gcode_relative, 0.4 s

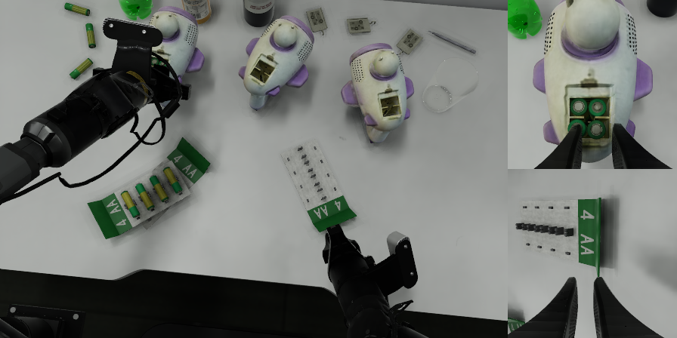R 202 -151 77, 62 17 -77, -66 -40 -63, 10. L 426 167 143, 58 -4 -81, -8 -100 -1, 20. Camera 101 -30 863, 25 3 -97, 12 -99 0

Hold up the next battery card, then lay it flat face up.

T1 G91 G1 X0.0 Y0.0 Z0.0 A0.0 B0.0 C0.0 S10.0
T2 G91 G1 X-11.5 Y4.5 Z12.9 A-0.5 B0.7 C-0.5 S19.3
